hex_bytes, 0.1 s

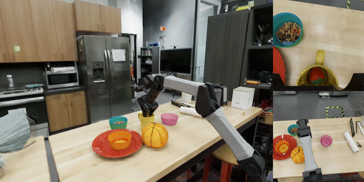R 61 361 858, -39 83 40, 71 0 70, 48. Camera 458, -1 23 97, 100 2 0

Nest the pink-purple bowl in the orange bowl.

80787574A7DA8337C259B
